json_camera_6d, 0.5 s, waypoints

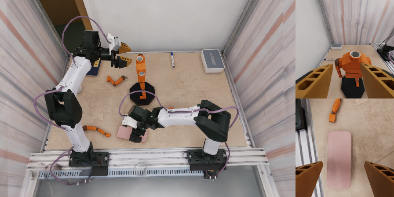R -73 165 918, -48 36 80, 18 -85 49, 93. L -89 -208 818, 97 -2 23, 13 88 -45, 61. Camera 939, 0 -50 -87
{"right": {"position": [-0.073, 0.165, 0.918], "rotation": [-0.861, -0.380, -0.339, 0.182, -0.851, 0.493], "gripper": 0.093}, "left": {"position": [-0.089, -0.208, 0.818], "rotation": [0.197, -0.469, -0.861, 0.128, 0.883, -0.451], "gripper": 0.061}}

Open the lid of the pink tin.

{"right": {"position": [-0.082, 0.184, 0.925], "rotation": [-0.845, -0.387, -0.370, 0.180, -0.856, 0.484], "gripper": 0.093}, "left": {"position": [-0.109, -0.199, 0.860], "rotation": [0.222, -0.476, -0.851, 0.105, 0.880, -0.464], "gripper": 0.042}}
